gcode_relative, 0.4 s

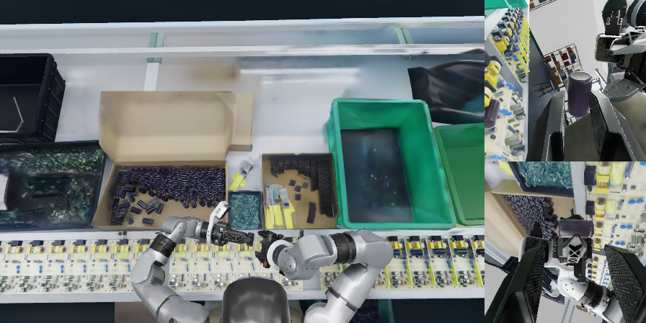R 191 -17 213, 38 43 -82, -93 16 -34, 45. L 209 11 173, -23 -96 16, -30 22 93, 17. Camera 78 21 1006, 39 0 -92, -1 -100 -1

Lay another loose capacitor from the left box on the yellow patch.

T1 G91 G1 X0.7 Y5.9 Z-12.2 A0.0 B-0.2 C-0.1 S46.4
T2 G91 G1 X-0.2 Y0.1 Z0.3 A0.1 B-0.2 C-0.1 S11.9
